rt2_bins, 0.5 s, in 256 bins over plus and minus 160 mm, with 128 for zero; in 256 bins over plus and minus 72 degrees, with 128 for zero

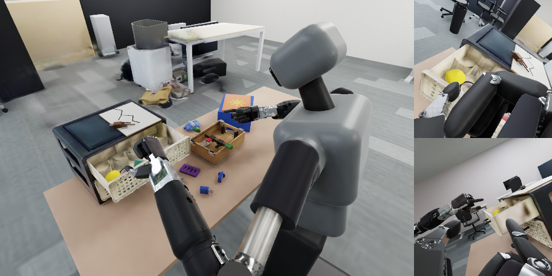R 331 -59 249, 30 92 26, 89 -17 -43, 58, tips 23 5 163, 10 75 151, -2 34 79, -16 33 80, -26 24 71. L 406 357 261, 94 10 -32, 25 -85 47, 63, tips -23 -1 164, -11 77 149, 2 34 81, 17 33 81, 27 23 72. Camera -56 613 679, 49 -64 -59, -80 -61 0

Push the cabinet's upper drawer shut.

0 128 128 128 128 128 128 98 128 128 128 128 128 128 128 128 128 128 128 128 128 128 128 104 141 86 126 137 134 84 128 128 128 128 128 128 128 128 128 128 128 128 128 128 128
